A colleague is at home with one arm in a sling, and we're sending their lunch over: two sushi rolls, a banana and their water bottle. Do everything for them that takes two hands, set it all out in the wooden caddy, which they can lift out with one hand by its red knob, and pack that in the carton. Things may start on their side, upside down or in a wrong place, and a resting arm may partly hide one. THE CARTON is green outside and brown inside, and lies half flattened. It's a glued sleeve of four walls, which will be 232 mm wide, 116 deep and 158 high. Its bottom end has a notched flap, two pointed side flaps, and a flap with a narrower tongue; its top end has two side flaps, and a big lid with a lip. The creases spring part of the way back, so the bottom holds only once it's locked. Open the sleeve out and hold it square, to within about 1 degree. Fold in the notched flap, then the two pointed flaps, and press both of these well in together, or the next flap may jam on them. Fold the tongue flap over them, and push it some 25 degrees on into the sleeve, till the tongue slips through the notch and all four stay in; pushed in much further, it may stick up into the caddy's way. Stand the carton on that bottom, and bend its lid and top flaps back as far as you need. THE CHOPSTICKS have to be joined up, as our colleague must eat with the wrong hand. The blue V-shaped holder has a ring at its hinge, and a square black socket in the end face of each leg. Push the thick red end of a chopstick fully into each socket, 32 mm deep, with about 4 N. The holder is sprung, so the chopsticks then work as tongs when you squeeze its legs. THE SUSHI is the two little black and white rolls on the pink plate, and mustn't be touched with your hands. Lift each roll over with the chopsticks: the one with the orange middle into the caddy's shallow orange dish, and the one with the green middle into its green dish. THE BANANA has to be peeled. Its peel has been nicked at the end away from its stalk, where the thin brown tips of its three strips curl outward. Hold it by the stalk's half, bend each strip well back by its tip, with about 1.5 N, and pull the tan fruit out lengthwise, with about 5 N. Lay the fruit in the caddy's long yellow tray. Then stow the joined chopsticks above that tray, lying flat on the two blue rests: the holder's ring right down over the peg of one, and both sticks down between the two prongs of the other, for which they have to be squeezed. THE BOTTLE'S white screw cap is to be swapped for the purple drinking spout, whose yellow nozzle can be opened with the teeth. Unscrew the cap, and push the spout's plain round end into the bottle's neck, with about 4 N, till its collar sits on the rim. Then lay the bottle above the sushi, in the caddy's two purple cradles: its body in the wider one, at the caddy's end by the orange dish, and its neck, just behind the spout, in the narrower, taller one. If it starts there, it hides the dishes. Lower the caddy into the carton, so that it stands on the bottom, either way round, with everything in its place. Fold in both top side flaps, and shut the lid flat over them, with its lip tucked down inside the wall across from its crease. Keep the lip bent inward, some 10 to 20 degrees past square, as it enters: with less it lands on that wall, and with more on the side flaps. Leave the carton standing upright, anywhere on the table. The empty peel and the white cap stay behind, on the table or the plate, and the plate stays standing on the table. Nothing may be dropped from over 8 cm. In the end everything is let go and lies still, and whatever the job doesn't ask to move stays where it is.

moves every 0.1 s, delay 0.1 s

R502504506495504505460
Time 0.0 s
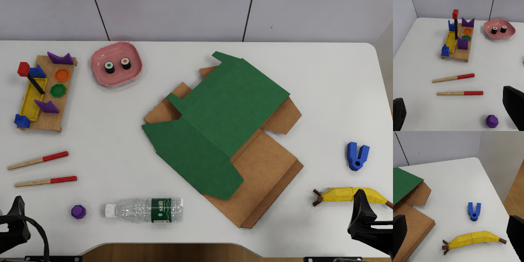C567 R585645279519546587597504477106 L413653282484556581598497521107

R503508513489508509460
R505512518486511513462
R506512520486513514482
R507512520487513514494
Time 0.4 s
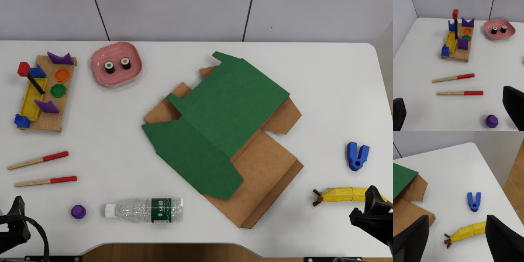C567 R586649283521560577594510466054 L413653282484556581598497521107

R508513520487514514500
R509514519487514514500
R510515518487515514500
R511517517488515514500
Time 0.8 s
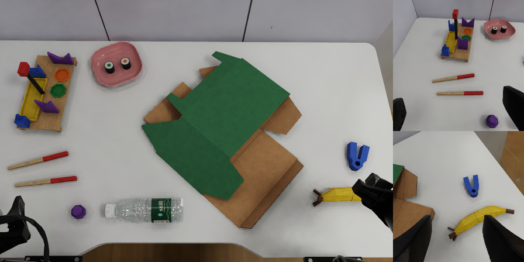C567 R588654288522573564586516452054 L413653282484556581598497521107

R511518517488516514500
R511519516489515513500
R512520515489516513500
R514521513489517513500
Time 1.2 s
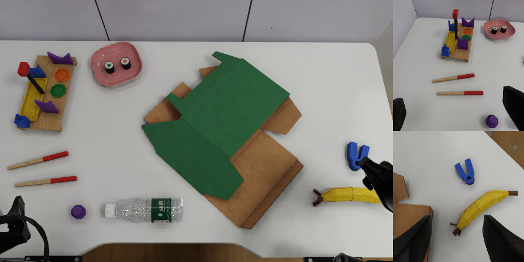C567 R591660292520585549573521435054 L413653282484556581598497521107

R514522512489517513500
R514523511489518513500
R514525510489518512500
R514526508490518512500
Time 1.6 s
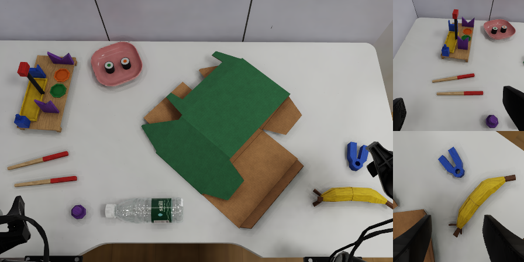C567 R595668296514594531554519418054 L413653282484556581598497521107

R514526507490518512500
R513527505490518512500
R513528504489519512500
R513530502489519512500
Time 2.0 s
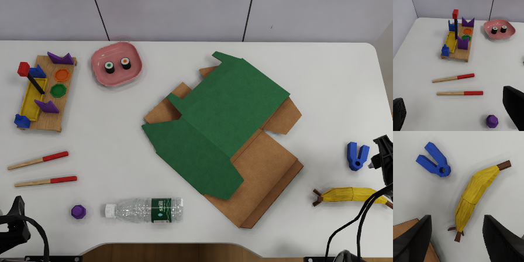C567 R599678297505599515534513407054 L413653282484556581598497521107

R513529501490519512500
R511528499490518511500
R509525499492516509500
R507521499493514507500
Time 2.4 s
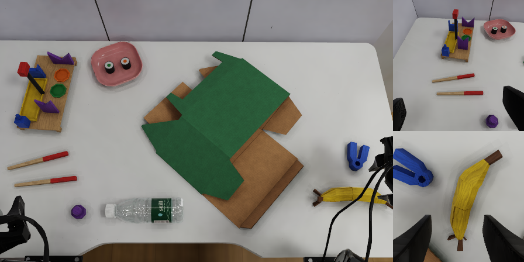C567 R602686297496600505516505401054 L413653282484556581598497521107

R505514499496509505500
R504511499496507504500
R504511499496507504500
R504511499496507504500
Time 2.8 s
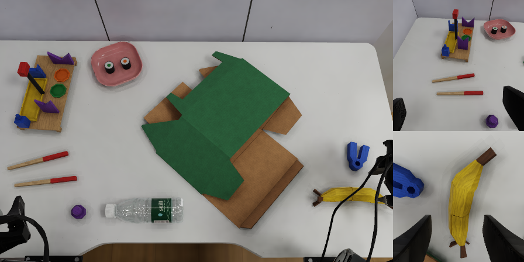C567 R603690297491600500506500400054 L413653282484556581598497521107

R503511498497507504500
R503510498497506504500
R503510498497506504500
R503510498497506503500
